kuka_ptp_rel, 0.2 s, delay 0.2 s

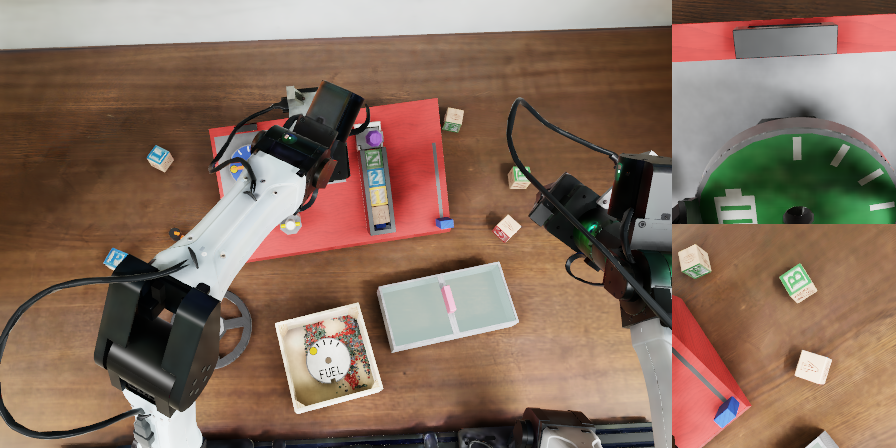R joints -7 62 62 -54 0 33, 289 -286 230, 60 -7 -80, -50 -82 -30, 88. L joints -31 112 91 -41 -17 -29, 439 50 128, 51 3 -86, 9 -100 2, 68. Camera 34 36 895, 36 -2 -93, -4 -100 1

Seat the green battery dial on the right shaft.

R: GRIP(88.1)
L: PTP_REL {A1 -0.56, A2 -1.32, A3 0.71, A4 -2.15, A5 -0.16, A6 -0.46}
L: GRIP(27.0)
